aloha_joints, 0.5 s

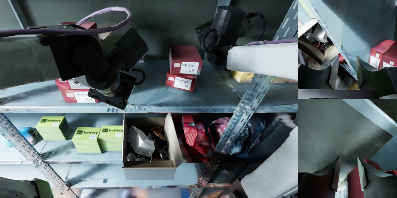R joints 6 89 68 26 22 57, 511 -229 182, 96 -27 7, -8 -51 -86, 39. L joints -49 74 71 -57 -35 -109, 264 55 61, 70 7 -71, 67 -37 64, 38. Camera -94 -2 338, 78 -2 -63, -2 -100 1
[-0.855, 1.288, 1.239, -0.996, -0.616, -1.900, 0.44, 0.113, 1.558, 1.180, 0.453, 0.385, 1.002, 0.45]

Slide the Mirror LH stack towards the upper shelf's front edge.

[-0.893, 1.395, 1.203, -0.666, -0.754, -1.863, 0.45, 0.065, 1.502, 1.177, 0.352, 0.362, 0.963, 0.45]
